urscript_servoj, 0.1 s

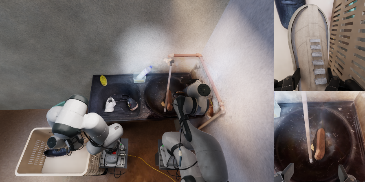R joints -1 -63 -9 -164 -6 128 -5, 348 -302 261, 46 0 -89, 0 -100 0, 89. L joints 39 7 43 -162 -53 159 33, 34 586 -87, 21 -2 -98, 97 16 20, 57. Camera -184 33 1157, 52 2 -85, 3 -100 0
servoj([-0.0163, -1.1055, -0.1562, -2.8593, -0.1076, 2.2265, -0.0856]) # right
rq_move(0) # right
servoj([0.6735, 0.1179, 0.7563, -2.8200, -0.9221, 2.7748, 0.5794]) # left
rq_move(91) # left

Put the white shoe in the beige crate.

servoj([0.7004, 0.1307, 0.7460, -2.8280, -0.9787, 2.7786, 0.6514]) # left
rq_move(204) # left
